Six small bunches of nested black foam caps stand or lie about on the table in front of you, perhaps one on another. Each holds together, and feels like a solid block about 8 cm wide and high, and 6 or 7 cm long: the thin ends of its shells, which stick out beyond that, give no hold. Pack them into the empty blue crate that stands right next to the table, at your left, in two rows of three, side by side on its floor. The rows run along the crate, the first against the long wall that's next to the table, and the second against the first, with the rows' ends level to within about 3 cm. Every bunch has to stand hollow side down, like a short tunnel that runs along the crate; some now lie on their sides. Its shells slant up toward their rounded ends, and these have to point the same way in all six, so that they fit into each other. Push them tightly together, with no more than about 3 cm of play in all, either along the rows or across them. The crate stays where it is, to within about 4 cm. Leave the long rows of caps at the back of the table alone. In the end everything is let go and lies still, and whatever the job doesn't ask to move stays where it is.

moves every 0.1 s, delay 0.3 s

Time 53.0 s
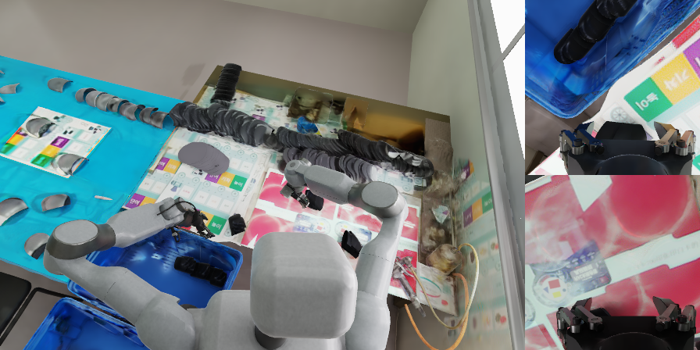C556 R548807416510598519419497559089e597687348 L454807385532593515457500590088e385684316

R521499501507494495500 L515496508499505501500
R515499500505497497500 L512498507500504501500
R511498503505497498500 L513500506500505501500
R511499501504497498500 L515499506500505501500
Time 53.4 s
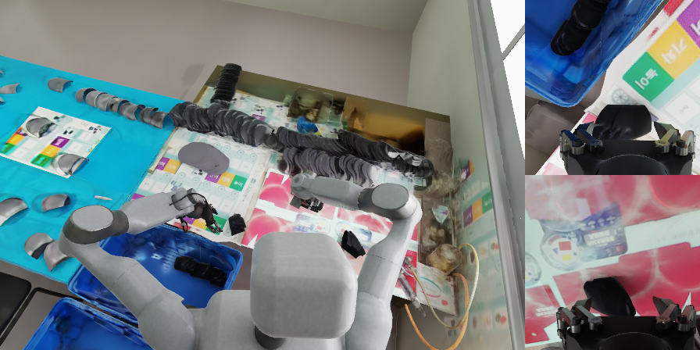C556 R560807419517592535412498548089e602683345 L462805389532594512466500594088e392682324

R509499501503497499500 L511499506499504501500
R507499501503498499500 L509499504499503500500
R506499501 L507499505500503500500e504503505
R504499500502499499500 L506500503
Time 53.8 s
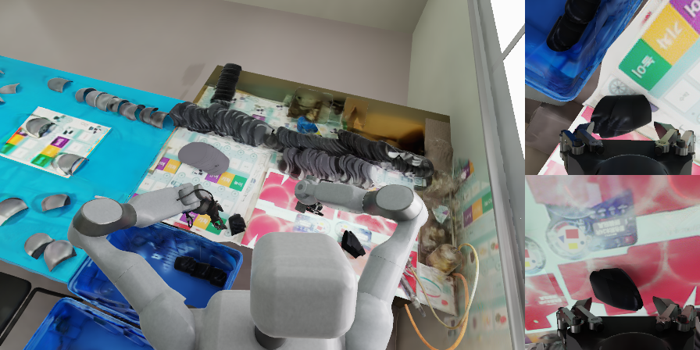C556 R563806421517589541410497543089e604682344 L467805392532594509472500596088e396681329

R504499501 L506500503500502501500
R505499500502498499500 L506500502
R505499501 L506500502500502501500
R503499500 L503500501
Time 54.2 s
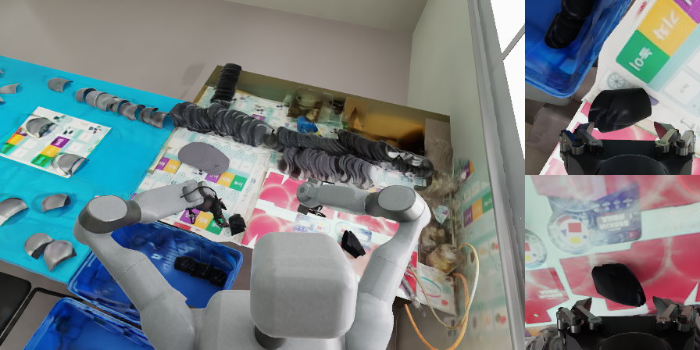C556 R565806421518588544409498542089e605682343 L470804393532594508475500597088e398682331

hold
hold
hold
hold
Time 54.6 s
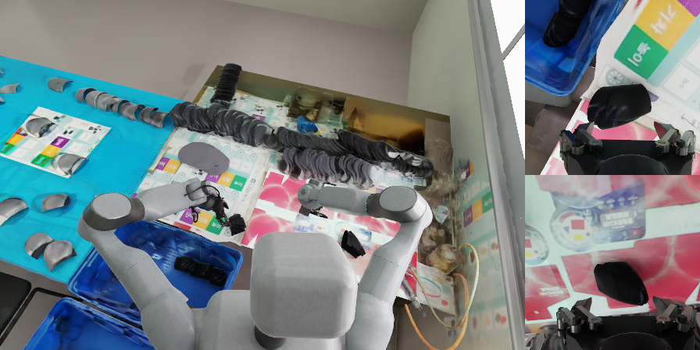C556 R567806421518587545409498541089e606681343 L471804394531595508476500597088e400681333

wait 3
R503511505 L503513500
R506522510 L505525500
R510531512 L508532500
R509532512 L509530502
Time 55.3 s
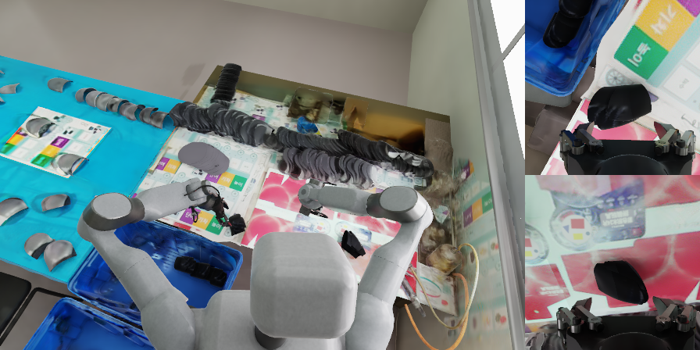C556 R567807423517587546409497541089e606683343 L472805394531595508477499597088e401683334

R508532513 L511530502
R507531513 L510529502
R505521508 L506519501
R502510502500499499460 L502507501500500499460
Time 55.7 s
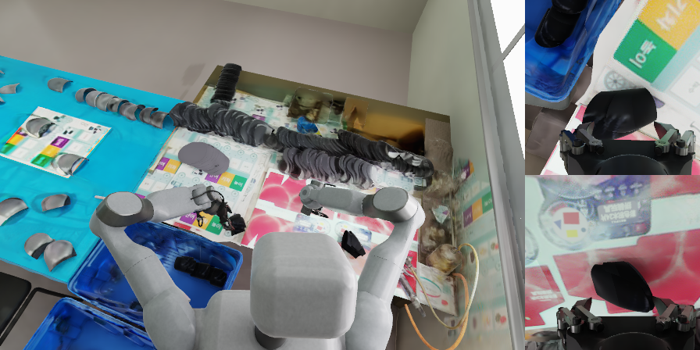C556 R570818428518587546409497541089e604689346 L475818395531595508477500597088e404689338

R500502501500499500460 L501500502500500499460
R499501500500500500460 L501499501500499500460
R499501499500500500460 L500500500500499500460
R500502499500500500460 L500500500500500500460
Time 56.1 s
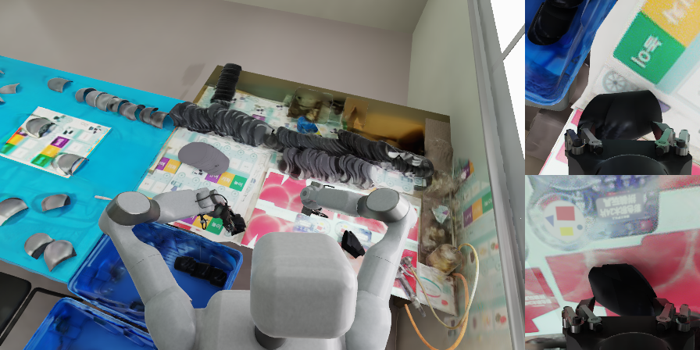C556 R571823430518587546408497540066e602693347 L477823395532595507477500597066e406693341

R500502499500500500460 L500500499500500500460
R500494499 L500493499
R500486499 L500485500
R500472500 L500472501
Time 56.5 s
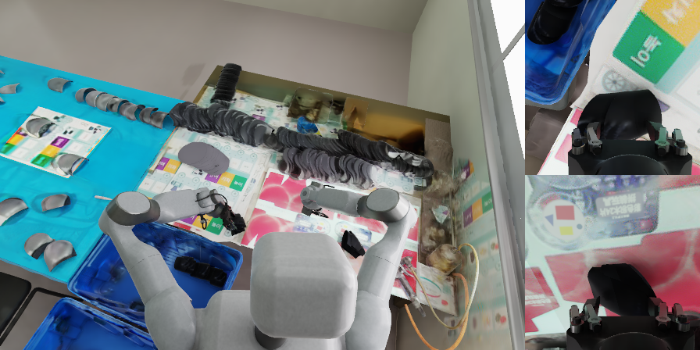C556 R571823430518587546409497540066e602692347 L477823395531595507477500597066e406692341

R501463502 L500465501
R500473503 L501476501
R499488503 L501491500
R500498500 L500500498
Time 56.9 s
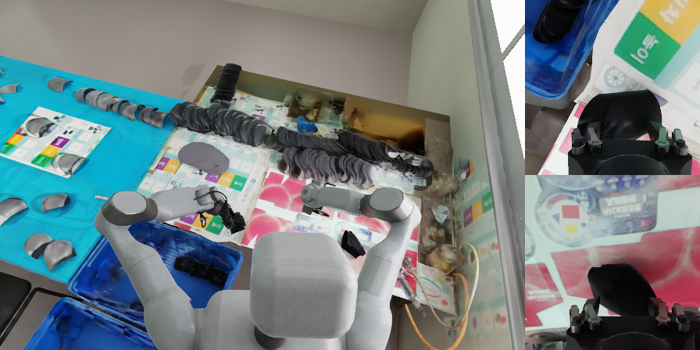C556 R571815429518587546408498540066e603689346 L476814395531595507477500597066e405688339

hold
hold
R490499493496493502490 L495493490499496500490
R480499485492486503490 L491485481499493500490
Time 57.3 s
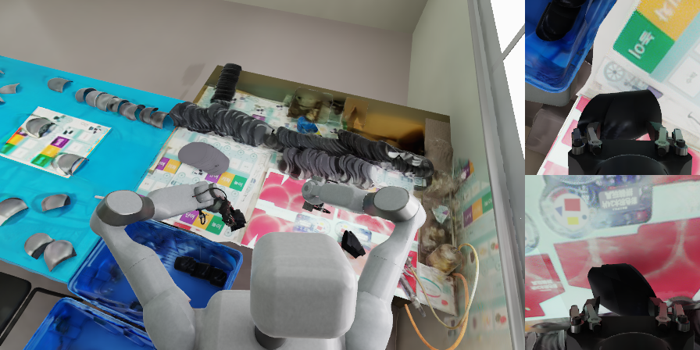C556 R571812430518587546408497540066e605686344 L477811395531595508477500597066e403685336

R477497484491484503490 L488486474500492500490
R478497484491484503490 L488492470500492500490
R477498484492483502490 L487497466500492500490
R477498484492483501490 L487497467500492499490
R476499484493484500490 L487498466499492499490
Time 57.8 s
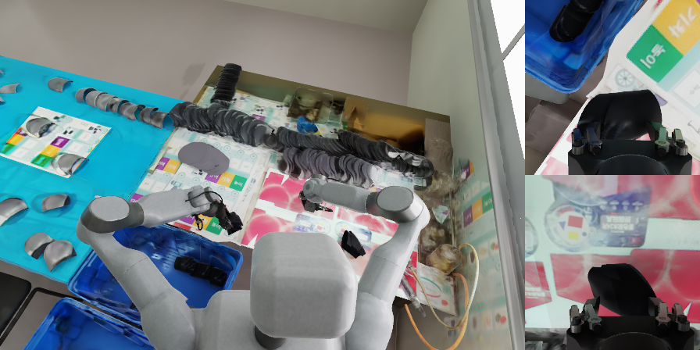C556 R562813422505593536402497519066e605683344 L472807387530595511465500594065e395684329

R476498487495484500490 L487499467500492500490
R476498487495484500490 L488500468500492500490
R475499487495484500490 L488501467499492499490e483499473
R473499488496483499490 L487503468500492499490e485499473
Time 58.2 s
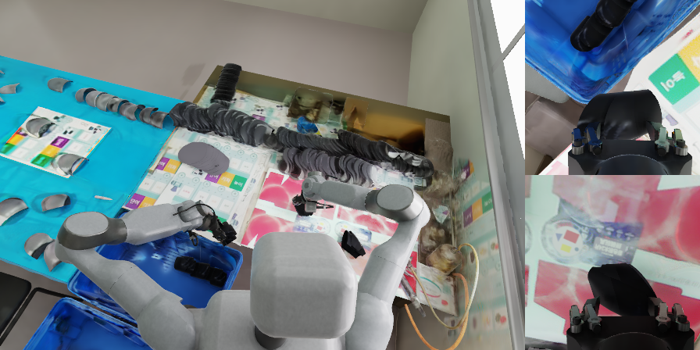C556 R553812415496596526400497496066e604681344 L466807374528595515454499589065e386685317

R473498489497483499490 L486505468500492500490
R471498489498484499490 L487508468499492500490
R471498488498484499490e479489506 L488509470500492499490
R469498487499483500490e476487506 L487512471500492499490
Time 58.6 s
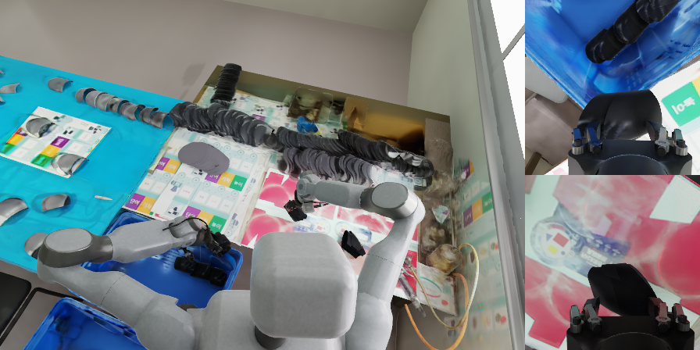C556 R543813408492598518404497473066e599680345 L460808362526595518443500582065e379687305

R473499488500482499490 L487514471499491500490e491509475
R474500488500482499490 L488517473500491500490e494506482
R472500489500483500490 L489519474500492500490
R468500490501483501490e477492505 L489523475499492500490
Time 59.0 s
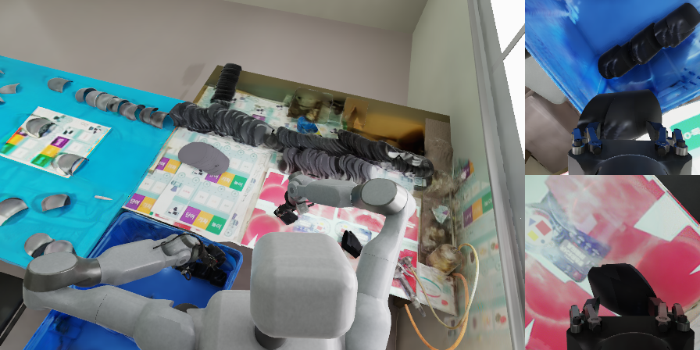C556 R532812403489598514413497451066e592677347 L455813351524595521433500575065e374693293

R468501490501483501490e475491505 L490524477500492500490
R471501492502482500490 L490527477499492500490
R471500494503483502490 L491528478499491499490
R469500496503484503490 L490529481499491500490
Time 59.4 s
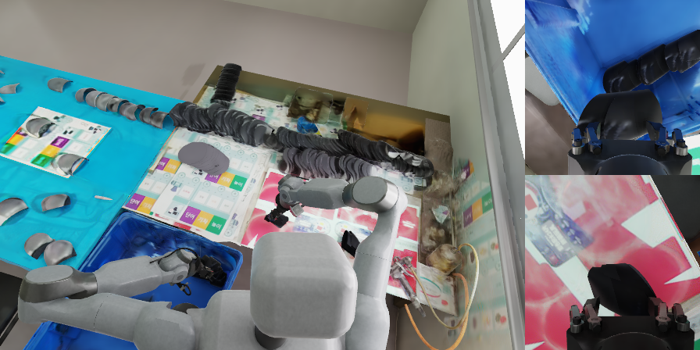C556 R521812399485598511427497432066e586676349 L451821342521595525425499566065e372696288

R469501495503484504490 L490530482499492501490
R468501497503484505490 L491531483500492501490
R470501499503484505490 L491532484499492501490
R470502501503484506490 L491533485499492500490
